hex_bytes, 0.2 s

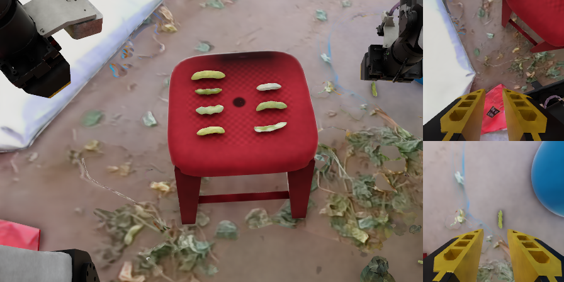R 335 620 561, 1 91 41, 99 3 -10, 37. L -243 349 341, -3 97 24, 66 20 -73, 27. Camera 687, -5 84 54, 100 6 0

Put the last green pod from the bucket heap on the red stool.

7EB80C8657F78057F594B800800800800800800B37
